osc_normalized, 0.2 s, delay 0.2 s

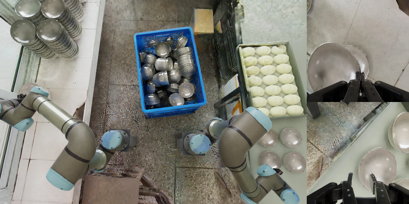R -156 -729 120, 24 -24 -94, 66 -66 35, 36. L 199 785 292, 31 14 -94, -85 -40 -34, 2. Camera -6 -14 1343, 23 3 -97, 5 -100 -2

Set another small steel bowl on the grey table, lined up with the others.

[0.223, 0.088, 0.097, 0.000, 0.002, 0.174, 0.17, 0.079, -0.274, 0.008, 0.002, -0.002, -0.152, 0.99]
